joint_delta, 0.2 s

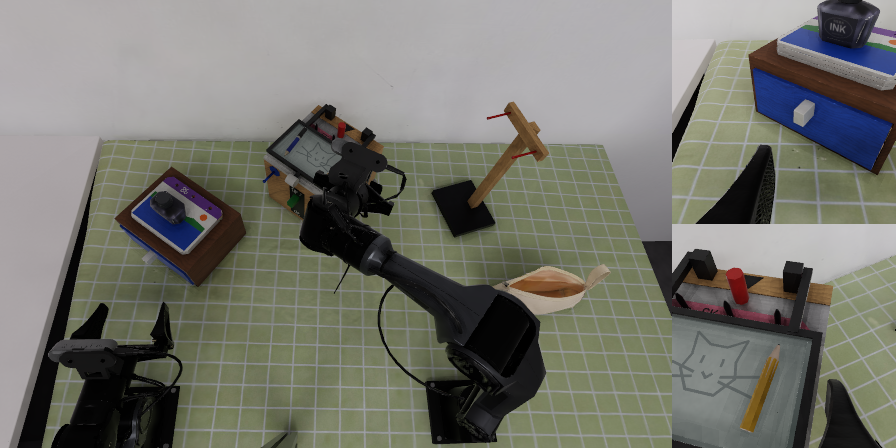R joints 49 107 -88 -53 71 91, 390 -102 222, 72 -33 -61, -43 -90 -2, 35. L joints -2 -1 0 1 23 -5, 163 299 147, 98 -2 -21, 0 -100 6, 100. Camera -9 4 851, 44 -8 -90, -2 -100 7

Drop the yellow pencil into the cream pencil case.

R530538450459510501501
